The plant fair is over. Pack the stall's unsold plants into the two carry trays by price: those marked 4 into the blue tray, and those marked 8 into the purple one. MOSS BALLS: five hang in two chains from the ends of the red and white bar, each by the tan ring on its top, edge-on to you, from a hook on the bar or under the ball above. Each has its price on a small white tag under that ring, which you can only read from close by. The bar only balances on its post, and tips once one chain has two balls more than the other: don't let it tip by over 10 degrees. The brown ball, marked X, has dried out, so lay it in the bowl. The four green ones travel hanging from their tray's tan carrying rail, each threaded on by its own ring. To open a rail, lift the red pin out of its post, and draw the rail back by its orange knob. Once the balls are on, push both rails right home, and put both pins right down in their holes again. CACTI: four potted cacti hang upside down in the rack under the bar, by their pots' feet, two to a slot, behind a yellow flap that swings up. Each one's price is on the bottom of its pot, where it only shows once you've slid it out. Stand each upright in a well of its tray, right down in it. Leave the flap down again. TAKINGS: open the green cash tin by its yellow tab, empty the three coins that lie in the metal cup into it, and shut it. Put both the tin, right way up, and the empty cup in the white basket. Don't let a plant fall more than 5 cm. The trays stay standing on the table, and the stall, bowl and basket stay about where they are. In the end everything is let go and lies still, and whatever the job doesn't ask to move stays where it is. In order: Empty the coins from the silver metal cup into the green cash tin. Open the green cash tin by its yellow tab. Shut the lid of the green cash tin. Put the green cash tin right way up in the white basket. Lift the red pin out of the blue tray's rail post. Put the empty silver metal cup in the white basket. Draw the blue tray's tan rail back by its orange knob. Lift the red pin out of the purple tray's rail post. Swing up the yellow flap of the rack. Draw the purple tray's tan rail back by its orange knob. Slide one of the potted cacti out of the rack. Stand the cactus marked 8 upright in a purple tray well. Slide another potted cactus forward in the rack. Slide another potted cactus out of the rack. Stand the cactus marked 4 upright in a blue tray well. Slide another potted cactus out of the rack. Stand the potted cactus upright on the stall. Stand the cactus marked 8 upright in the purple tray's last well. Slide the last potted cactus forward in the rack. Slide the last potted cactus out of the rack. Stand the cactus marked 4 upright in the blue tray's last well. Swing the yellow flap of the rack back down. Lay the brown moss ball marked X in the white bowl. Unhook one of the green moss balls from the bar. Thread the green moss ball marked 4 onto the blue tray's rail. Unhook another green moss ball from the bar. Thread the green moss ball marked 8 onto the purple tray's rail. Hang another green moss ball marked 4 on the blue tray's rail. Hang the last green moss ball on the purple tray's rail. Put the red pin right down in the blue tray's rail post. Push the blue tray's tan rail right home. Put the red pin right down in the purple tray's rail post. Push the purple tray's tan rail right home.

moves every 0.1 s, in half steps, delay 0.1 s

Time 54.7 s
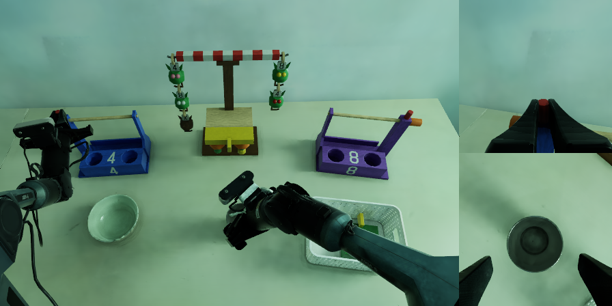C555 R508661320477593528576499565099 L386642384475501597597499525012

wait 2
R490522510 L500476500
R479544520 L502454499
R476558524 L502434499
R480560522 L501416497
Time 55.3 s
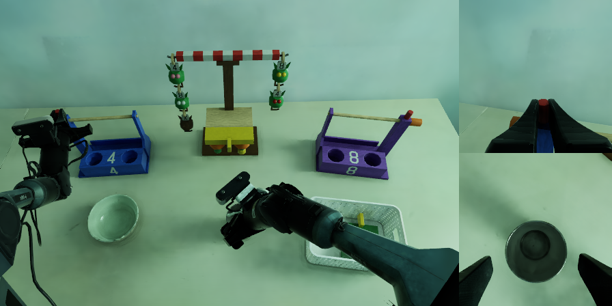C555 R506666322477593527575499566099 L386640384475504597597499525012

R488538516 L502434499506500503490
R495516507 L502462499
L502486499503500501504
L502492499501500502490
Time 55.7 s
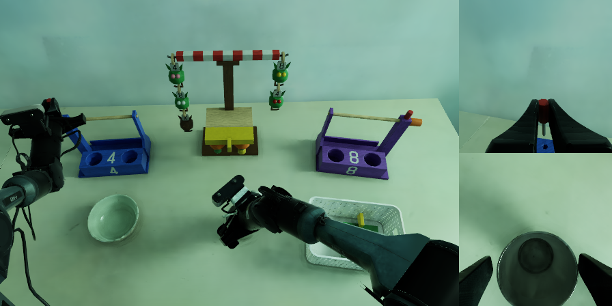C555 R504672324477593528575499566099 L386632384475502597597499525012

R501498502500502500460 L500498470487498498500
R501498502500502500460 L496504441471496493504
R500498500500502500468 L495506448474498494500
R500498500498502501478 L491518441471496493490
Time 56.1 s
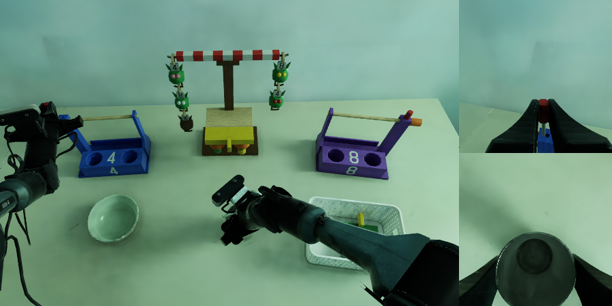C555 R504672324477593528575499566074 L385631379474510596596499527012

R500500500498500501478 L493530431465496489490
R500500500500500500478 L498528445471498493504
L496534446468496490500
L493542440463496490490
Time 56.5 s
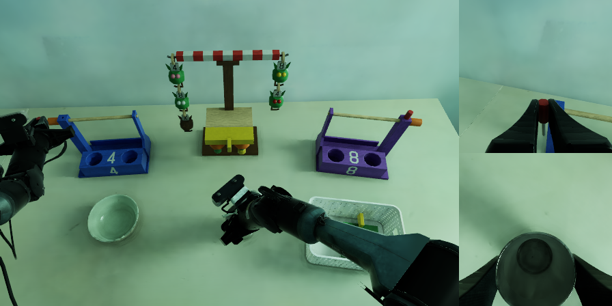C555 R504672324477593528575499566074 L383634369472528592595498530012

L489554433457494487490
L487560432454494486504
L488568439453494484500
L486570444453494484490
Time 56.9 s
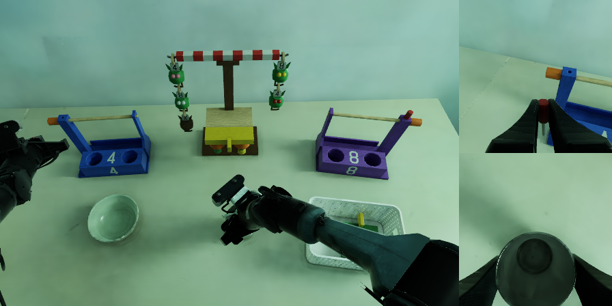C555 R504672324477593528575499566074 L381642359471550581594498535012

L484564452453494484490
L481560456455494483504
L482566458456494481500
L484574457454492482490
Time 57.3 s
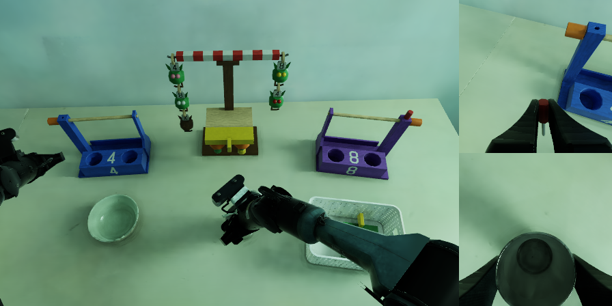C555 R504672324477593528575499566074 L378651350474572564592498539012

L486574457453494480490
L484572457453492480504
L483570455453492480500
L483568455453494480490
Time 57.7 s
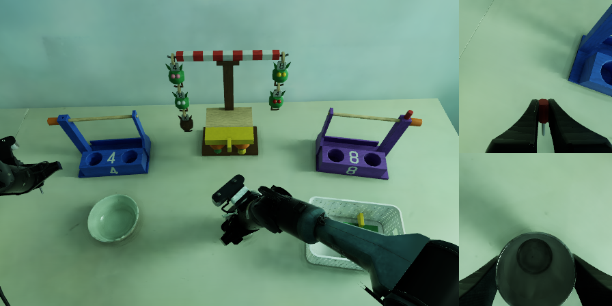C555 R504672324477593528575499566074 L376661343481588543590498544012

L483566455455494479490
L483566455455494479504
L485568456455494479500
L487566459457494480490
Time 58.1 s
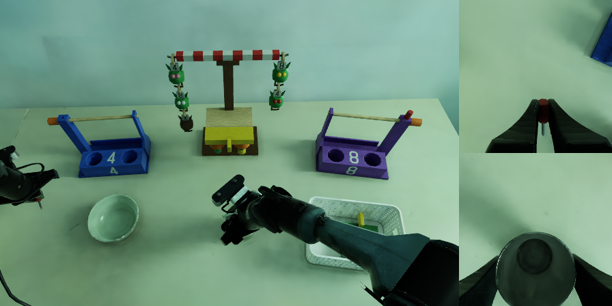C555 R504672324477593528575499566074 L373671337491598520587498549012

L491552466467496486490
L494546476479498491504
L493540483486498494500
L493538488489500497490
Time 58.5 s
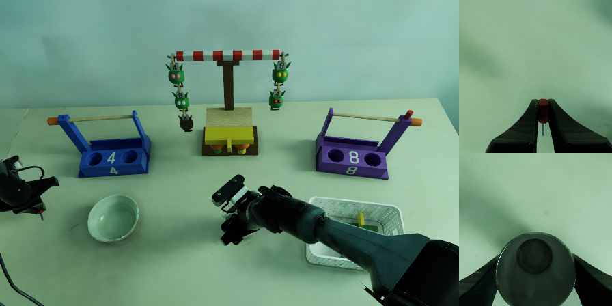C555 R504672324477593528575499566074 L372678333499600505585498552012

L495528491492500498490
L497526495496502500504
L497524495
L497526495496502502490
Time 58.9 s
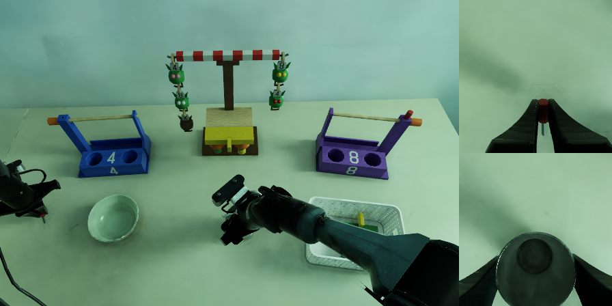C555 R504672324477593528575499566074 L372682332501600502585498552012

L497530495
L499532494496502500504
L501530493
L500524491496502500490
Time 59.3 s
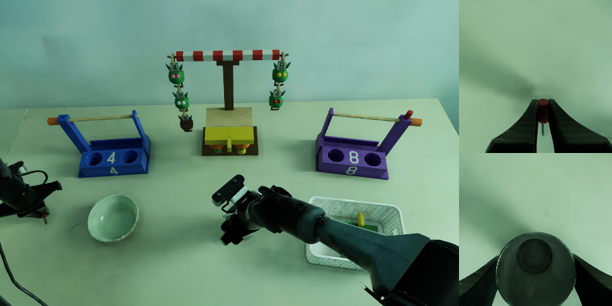C555 R504672324477593528575499566074 L372684332501600502585498553012

L500520491
L501516493496502502504
L501516493
L500516491496502502490
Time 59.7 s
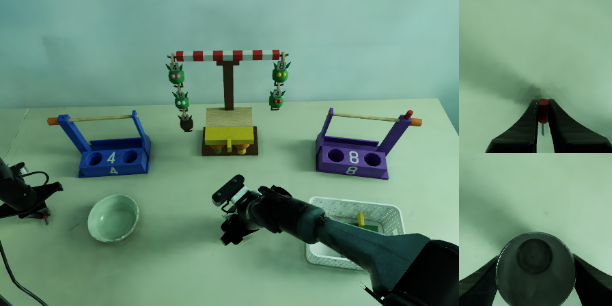C555 R504672324477593528575499566074 L372685332501600502585498553012

L498514492
L499512494496502500521
L500506496498500501521
L501504497500500500514
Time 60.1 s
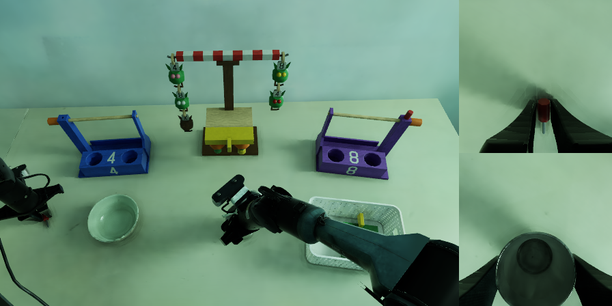C555 R504672324477593528575499566074 L371687331501600500585499552025

L500500500
hold
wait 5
R513462500 L501454506503496501500
R526424502502496499490 L503408510505492502500
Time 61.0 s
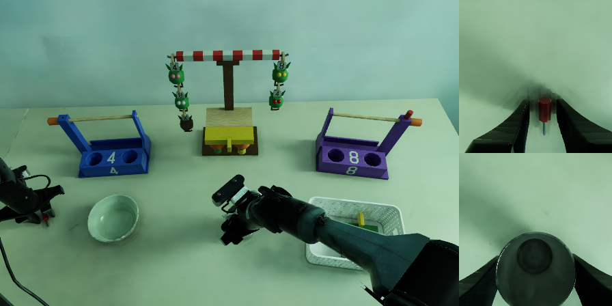C555 R504672324477593528575499566074 L371687331500600500585500552032

R557408506504492498490 L505392527513480502500
R582406513508488498490 L507398539519468501500
R591422513508488498490 L513426545522464499500
R586438508508488498490 L518442542520466496500
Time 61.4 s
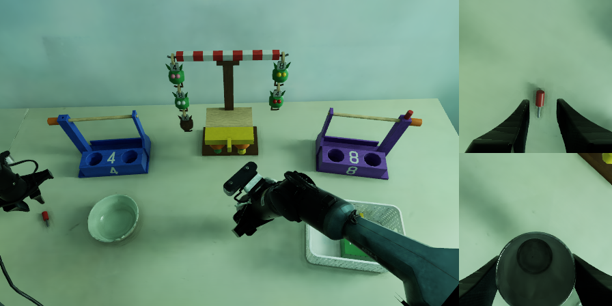C555 R512659326476593529572497569074 L370673335497600507579498561032

R574452503505490497490 L518452538519472497500
R572454500505490497490 L516452539520472496500
R573452502506492499490 L515450542520472496500
R571452501508492498490 L513452545520472496500
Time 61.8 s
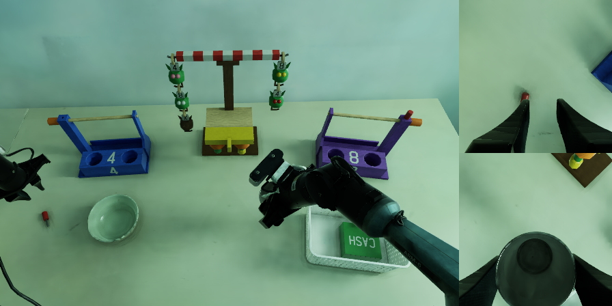C555 R524650328475591532569493572074 L372667340497599515567491573032

R573458497508492498490 L512450548522472495500
R578462493505490497490 L512448548524472494500
R575468492504490495490 L513448545524474494500
R576486480498490496490 L514446547524474494500
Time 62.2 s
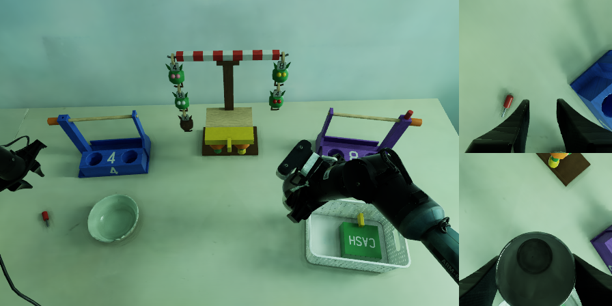C555 R536643329475590535566490575074 L373661346496597524555483582032

R579502469494488497490 L512446548526474493500
R574510465491488496490 L513448545523474492500
R567522460487490498490 L511446546525474491500
R564532454484492500490 L514446547524474490500
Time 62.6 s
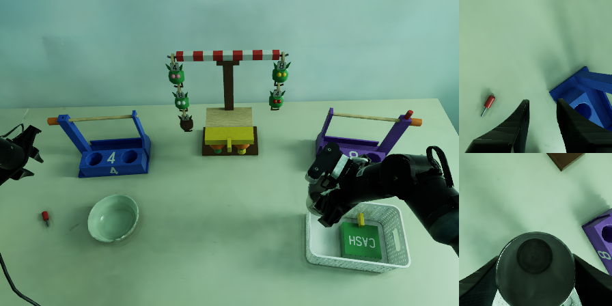C555 R549643326475592531562490578074 L374656352495594533542472587032

R560536455482492500490 L514448547524476490500
R536524465489494501490 L515444553525472487510
R514510479494496501490 L517440561527468483510
R501502488 L517446566528468480505
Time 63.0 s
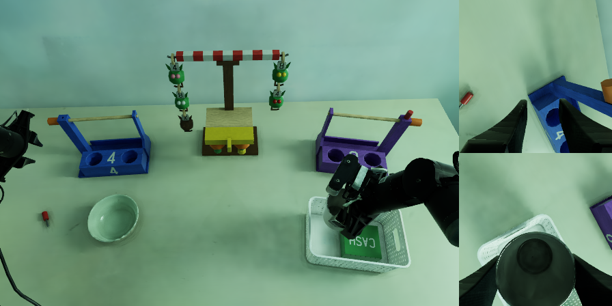C555 R557647321475594523559496580074 L376649359494591542526461588039

R500498491 L517460561524472481500
R500498491 L515474553520476482500
R500498491 L516484546515480485500
R499498494 L514486540513486486500
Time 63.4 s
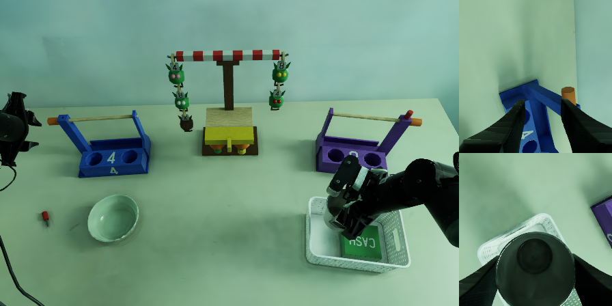C555 R557647321474594523559496581074 L377643368494586551508449586042

R500498496 L513490536510488488500
L511490533509492491500
L511492528509492491500
L512492527509492491500
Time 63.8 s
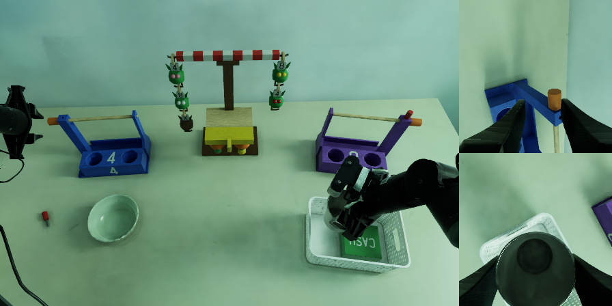C555 R557647320474594523559497581074 L378642372495584554499446584042

L512492527509492491500
L511492526508494494500
L510492519506496494500
L508494514
